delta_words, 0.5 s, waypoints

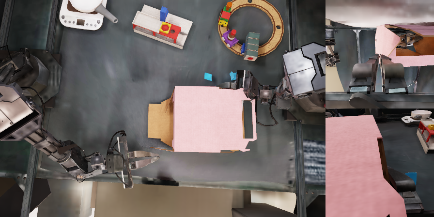R 163 883 234, -97 18 12, 13 3 99, 2. L -14 860 24, 98 10 14, -15 2 99, 0. Camera 928, 1 98 20, 100 -1 0

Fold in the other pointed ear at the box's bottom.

R away 1 tipaway 0 close 2 L right 37 down 11 away 53 cw 9
